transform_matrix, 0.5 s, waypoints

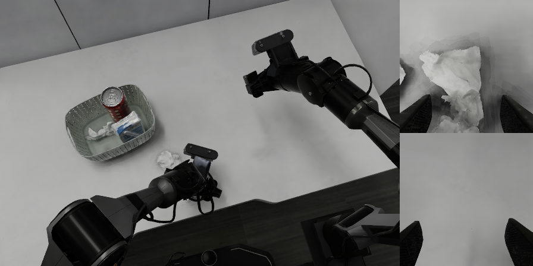R 375 -204 221, 58 16 -80, 26 -96 0, 73. L 203 -1 15, 13 -9 -99, -59 -81 -1, 61. Camera 20 31 933, 33 -8 -94, -24 -97 0
right matrix: 0.768 0.263 0.583 0.375 0.208 -0.965 0.161 -0.204 0.605 -0.002 -0.796 0.221; gripper: 0.073
left matrix: 0.794 -0.593 0.134 0.203 -0.586 -0.805 -0.090 -0.001 0.161 -0.007 -0.987 0.015; gripper: 0.061

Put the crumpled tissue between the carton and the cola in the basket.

right matrix: 0.768 0.263 0.583 0.375 0.208 -0.965 0.161 -0.204 0.605 -0.002 -0.796 0.220
left matrix: 0.799 -0.586 0.135 0.206 -0.579 -0.810 -0.091 0.000 0.163 -0.005 -0.987 0.014; gripper: 0.044
